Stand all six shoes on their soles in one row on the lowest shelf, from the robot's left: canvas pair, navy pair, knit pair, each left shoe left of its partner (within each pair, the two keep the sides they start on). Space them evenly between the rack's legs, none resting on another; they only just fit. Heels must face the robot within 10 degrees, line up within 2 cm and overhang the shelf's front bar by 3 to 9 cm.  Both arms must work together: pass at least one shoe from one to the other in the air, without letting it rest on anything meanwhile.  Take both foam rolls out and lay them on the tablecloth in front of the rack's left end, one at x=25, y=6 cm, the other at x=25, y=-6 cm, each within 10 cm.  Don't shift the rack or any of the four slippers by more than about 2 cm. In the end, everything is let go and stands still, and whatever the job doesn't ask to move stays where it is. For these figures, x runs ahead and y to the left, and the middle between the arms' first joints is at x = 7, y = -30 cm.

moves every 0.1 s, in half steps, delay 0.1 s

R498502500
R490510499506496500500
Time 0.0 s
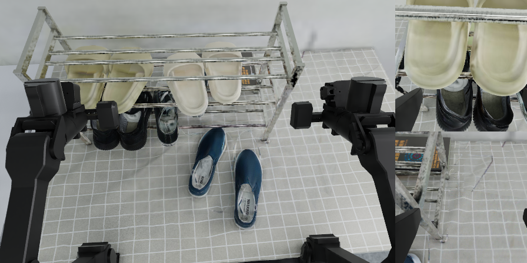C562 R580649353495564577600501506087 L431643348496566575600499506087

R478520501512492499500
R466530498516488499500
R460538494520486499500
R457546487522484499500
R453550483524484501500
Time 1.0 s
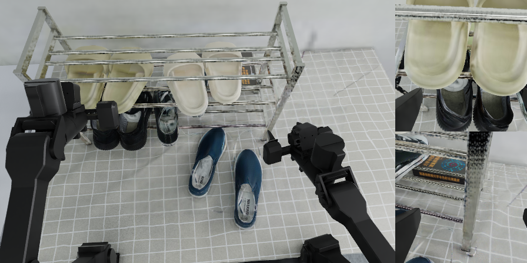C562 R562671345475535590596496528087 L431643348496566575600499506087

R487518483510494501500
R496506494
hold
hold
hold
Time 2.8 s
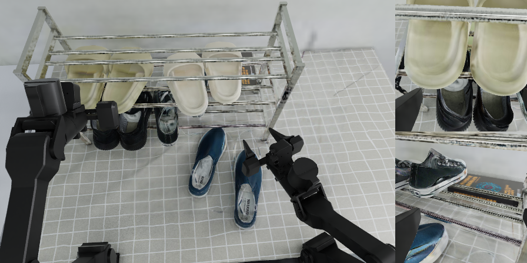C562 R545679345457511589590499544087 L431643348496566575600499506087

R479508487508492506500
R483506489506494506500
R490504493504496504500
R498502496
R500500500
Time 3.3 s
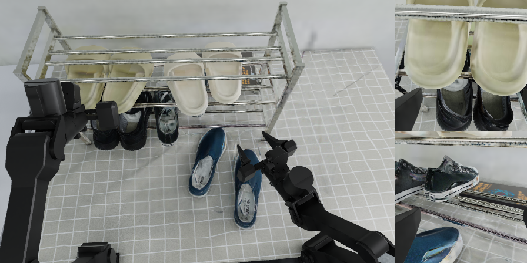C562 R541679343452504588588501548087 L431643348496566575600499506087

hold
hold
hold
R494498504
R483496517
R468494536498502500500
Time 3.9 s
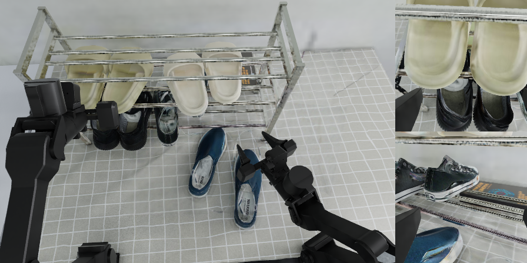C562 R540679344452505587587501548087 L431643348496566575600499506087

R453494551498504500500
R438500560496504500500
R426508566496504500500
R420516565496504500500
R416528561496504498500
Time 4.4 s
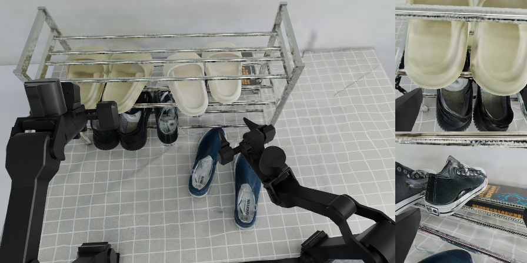C562 R524681359455508589589501545087 L431643348496566575600499506087

R419534551
R429536540498502498500
R446532529
R467520518
R486508507
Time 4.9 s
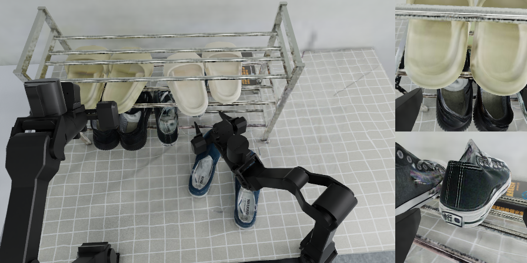C562 R509689368456510589590500544087 L431643348496566575600499506087

hold
hold
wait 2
R498500504
R500502506
R498502508
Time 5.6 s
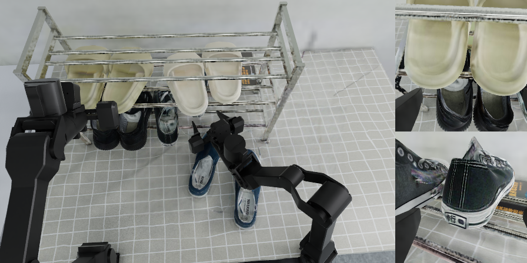C562 R508689369456510589590500544087 L431643348496566575600500506087

R496502508500502502500
R498502508
R498504506
R500502508
R498502508502500500500
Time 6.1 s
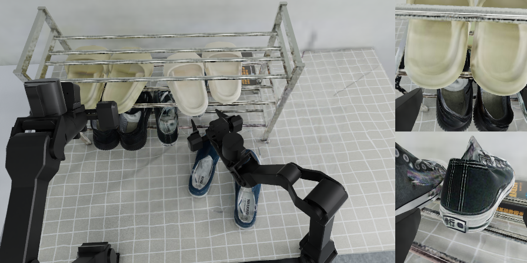C562 R507690371457510590590501543087 L431643348496566575600500506087

R496502508
R498502506
R498502506
R498502506
R496500506502500500500
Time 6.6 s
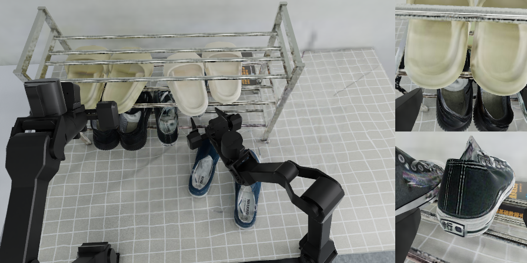C562 R507690373457509590590501543087 L431643348496566575600500506087

R496502508
R498502506
R498500506502500502500
R498502506
R496502508
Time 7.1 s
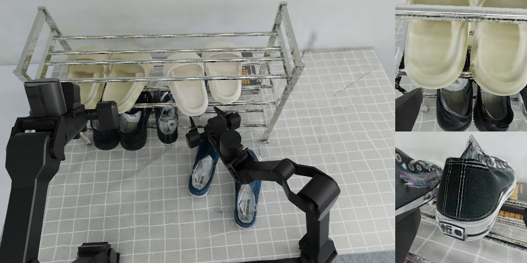C562 R506691374457507590590501543087 L431643348496566575600500506087

R497500510
R500500506
R498502506502500500500
R496502506
R496502508
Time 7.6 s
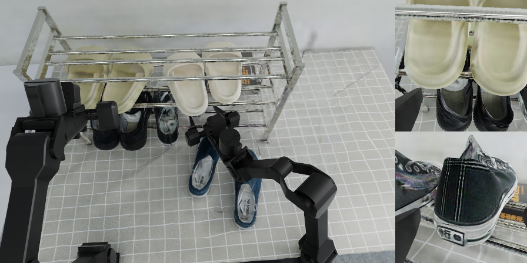C562 R505691376457507590590501543087 L431643348496566575600500506087

R496502508
R498500506
R498502504
R498502506
R498500508502502500500
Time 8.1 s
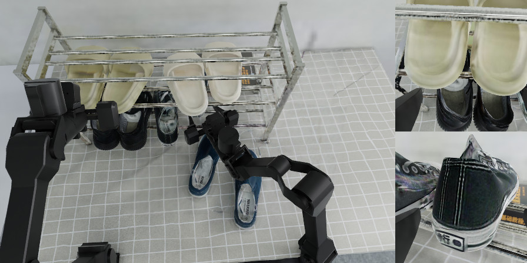C562 R505691378457507590590501543087 L431643348496566575600500506087

R498500508
R498500506
R498500506
R498502508
R496502508
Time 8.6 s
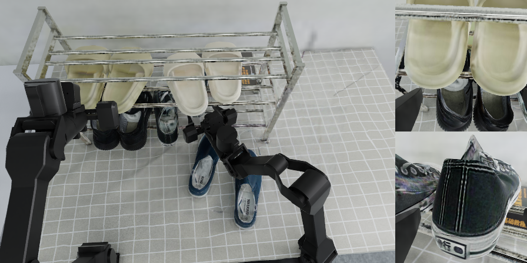C562 R504691379458506590591501543087 L431643348496566575600500506087

R497502510
R498502506
R496500504
R498500506
R497500510
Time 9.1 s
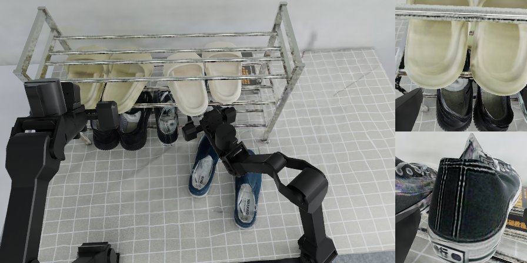C562 R503691381458506591591501542087 L431643348496566575600500506087

R496504508
R496502506
R498500506
R498502506
R498502508
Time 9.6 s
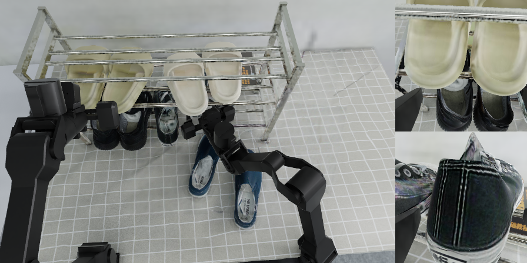C562 R502692383458506591591501542087 L431643348496566575600500506087

R496502508
R498502506
hold
hold
hold
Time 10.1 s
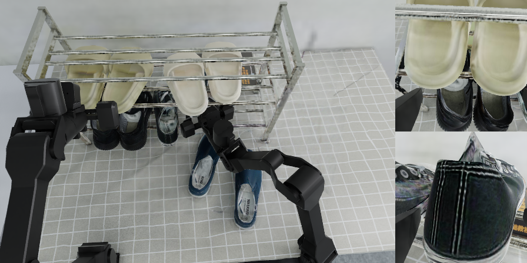C562 R502692384458506591591501542087 L431643348496566575600500506087

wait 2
R500502500500500500460
R500502502500500500460
R500500500500500500460
R502498502500500500460
R501500490500500500460
R499494478500500502460
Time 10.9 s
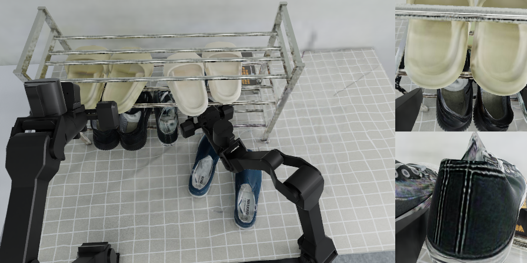C562 R502692384457506590590501543071 L431643348496566575600500506087

R500492470
R498492468
R500492474
R499490476500498502490
R498486474
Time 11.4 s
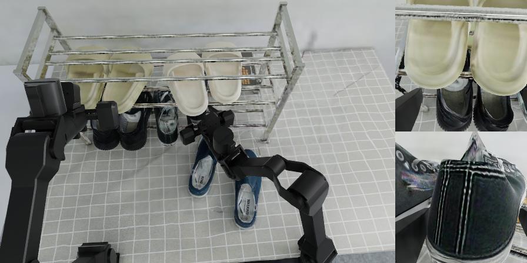C562 R501692376457507590590501543071 L431643348496566575600500506087

R498486472
R496484470
R501486476
R500488474
R500492474500498502490
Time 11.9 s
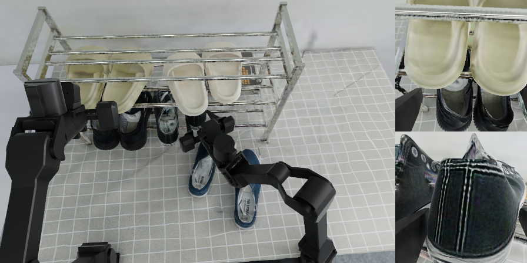C562 R501690370456507590590501544070 L431643348496566575600500506087

R499492476
R499492478
R497494480
R499494482
R499492488
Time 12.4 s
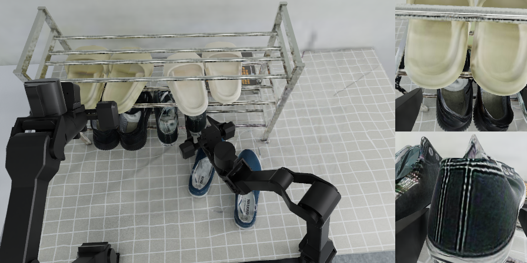C562 R501690364455508589589501545070 L431643348496566575600500506087

R499494488
R499494488
R501494488500500504490
R501494490
R501496490
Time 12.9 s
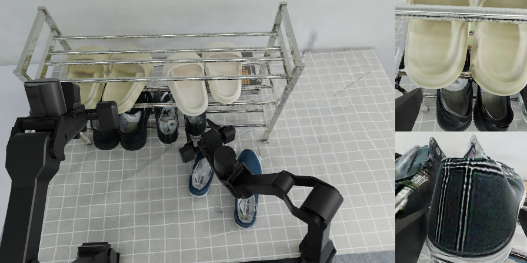C562 R501689361455507589589503545070 L431643348496566575600500506087

R499496490
R498494492
R500496492
R499496490
R499494490
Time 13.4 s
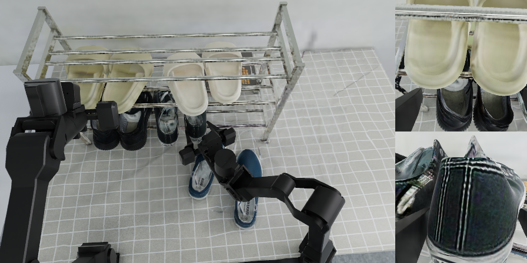C562 R501689359455507589589503545070 L431643348496566575600500506087

R498496492
R500498492
R500496492
R499496490
R500498492
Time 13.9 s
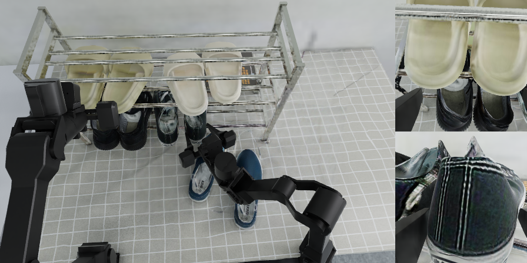C562 R501689357455507589589503545070 L431643348496566575600500506087

R498496496
hold
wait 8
R500504500
R500506500
R500506500
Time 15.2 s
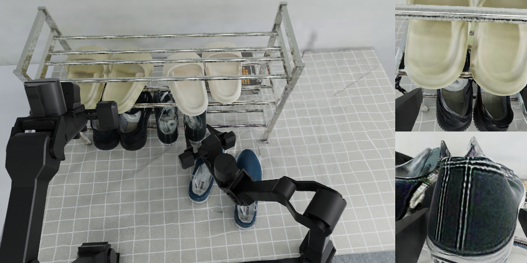C562 R500689356455506589589503545070 L431643348496566575600500506087

R500510500
R500512500
R500510500
R500500500
R500500500500500500490
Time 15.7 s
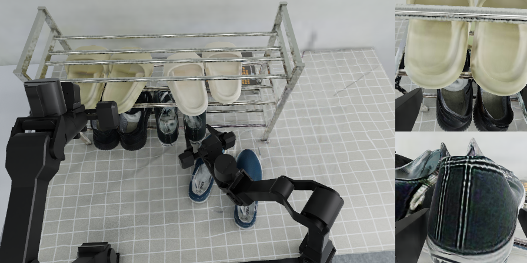C562 R500689356455505589589504545070 L431643348496566575600500506087

hold
R500504500
R500504500
R500506500
R500506500500500498517
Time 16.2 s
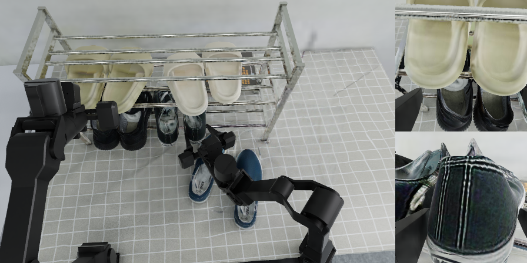C562 R500689356455505589589504545070 L431643348496566575600500506087

R502504500500500500517
R500504500498500500516
R500506500
R507486486494498494500
R514464473491494489500
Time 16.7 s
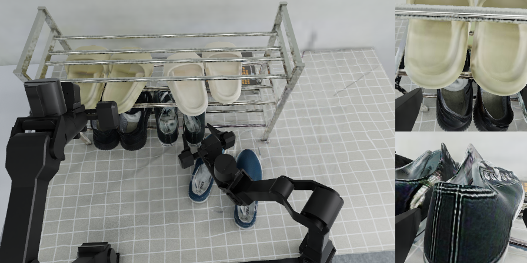C562 R500687356455505589589503545086 L431643348496566575600500506087

R520458467487492487500
R518462465485492487500
R539454450479490483500
R560450437471488478500
R572446432469486478500
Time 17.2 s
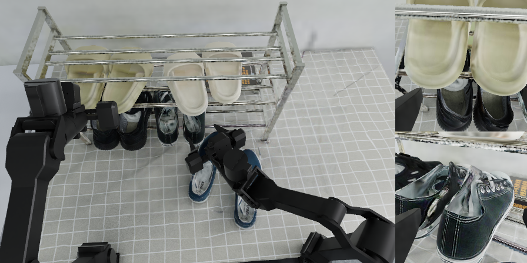C562 R509674345450525583586500552086 L431643348496566575600500506087

R572446432469486478500
R570444432469486478500
R570444432469486478500
R543470458481492487500
R515494485492498496500
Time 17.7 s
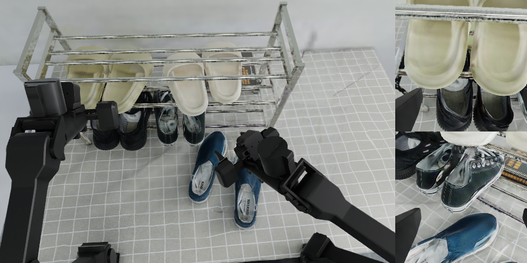C562 R525660329447551568579501561086 L431643348496566575600500506087

R500506500
R500506502
R502506500
R500506500
R500504500
R500504500
R500506500
R500506500
R500506500
R500506500
R502506502
R502508500
R500504500
R500504500
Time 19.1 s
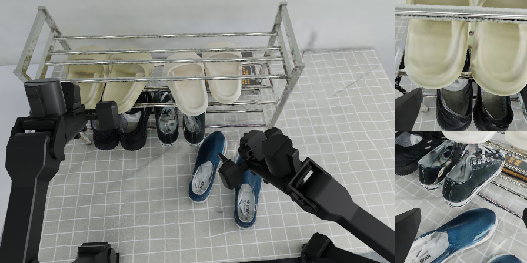C562 R524660329447551568579501561086 L431643348496566575600500506087

R500504500
hold
L504506500
L516526499500496496500
L532550498498494494500
L545572493500492492500
L551584485501490490500
L553592479503488488500
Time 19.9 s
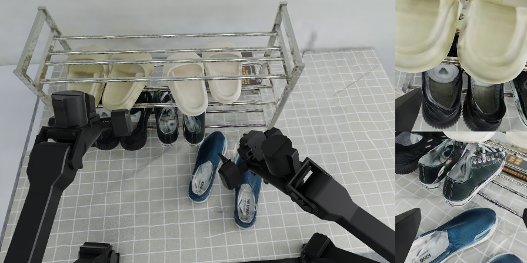C562 R524660329447552568579501561086 L440656346495566575599495511087

L550588473503488490500
L540578470504490492500
L530562474504492492500
L517540483502496494500
L506514494
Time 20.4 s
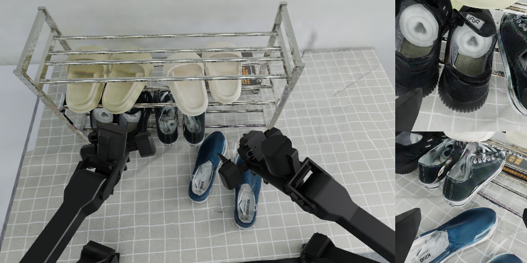C562 R524660329447552568579501561086 L449674340494564576598488519087

hold
hold
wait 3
L499510518
L497536558500498502500
L489560585
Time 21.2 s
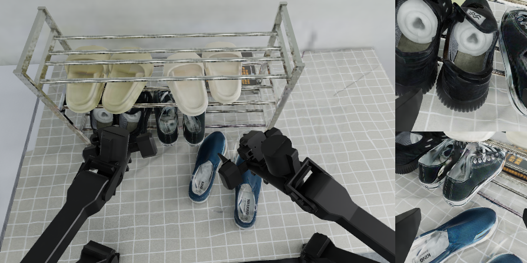C562 R524660329447552568579501561086 L448677344493564577597488519087

L488556573500496500500
L492530534
L500508506
hold
hold
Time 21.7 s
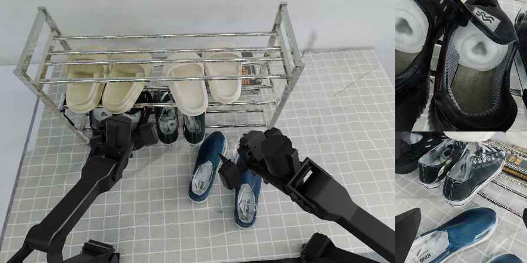C562 R524660329447552568579501561086 L447684353492564576597488520087

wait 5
L500502502500500500460
L500502500500500500460
L500502500500500500460
L500502500500502500460
L502490492500502500460
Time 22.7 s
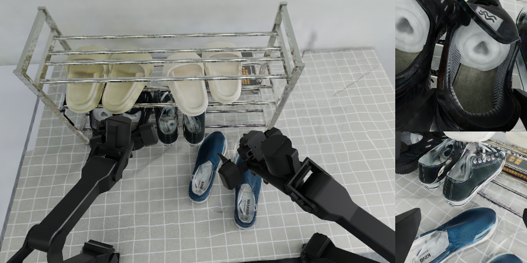C562 R524660329447552568579501561086 L447684353491564576597488521061

L501478484500500500460
L501482482
L501490486
L501496486
L499496488
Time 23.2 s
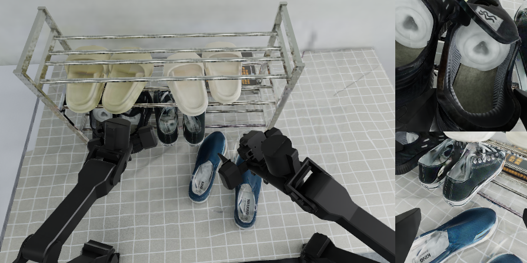C562 R524660329447552568579501561086 L447682349492565576597489520061

L501498488
L501496490
L500494492
L500496492
L500496492
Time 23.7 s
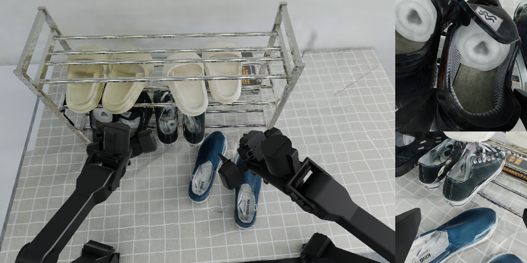C562 R524660329447552568579501561086 L447682346492565576597489520061

L500496492
L500496494
L500496494
L500496492
L500496492
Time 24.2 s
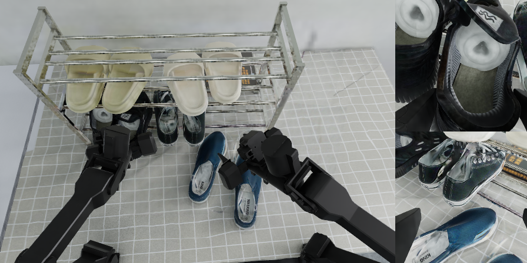C562 R524660329447552568579501561086 L447682344492565576597489520061

L500496492
L500496492
L498498496
L498496500
L500496500
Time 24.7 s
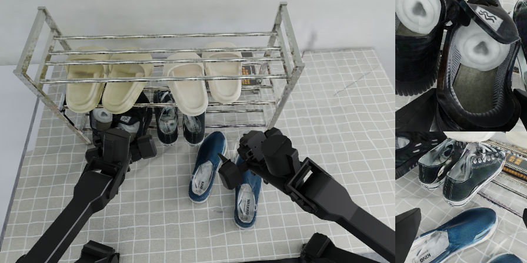C562 R524660329447552568579501561086 L447682343491565576597489520061

L502496502
L502494502
L502494502
L502494502
hold
L500496502
L500496502
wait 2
L500496496
L501494482500504502490
L502490462500508504490
L501490444498510506490
L502492430498514508490
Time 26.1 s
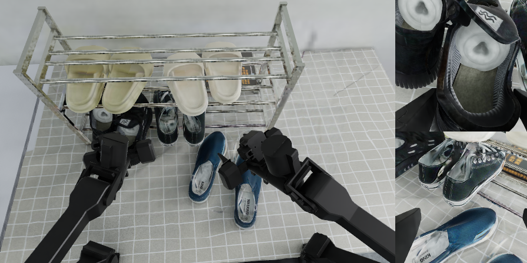C562 R524660329447552568579501561086 L447680336494565576598491516061

L497496420499514510490
L493504411499516512490
L489510409497518512490
L485518413497520512490
L483526419497518510490
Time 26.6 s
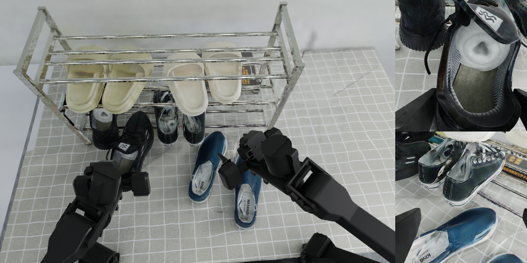C562 R524660329447552568579501561086 L445681315499566576600500502061

L484532425499518510490
L484536435499516510490
L485534447499514510490
L488530461500512508490
L492524471500510506490
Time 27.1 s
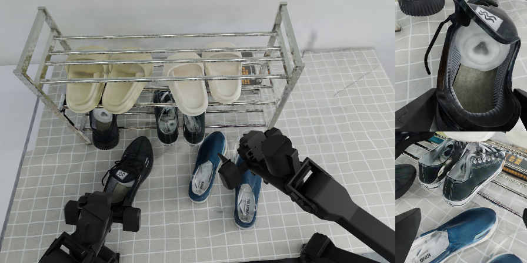C562 R524660329447552568579501561086 L441688300505565576599507488061

L495514484500506504490
L498506494
hold
hold
hold
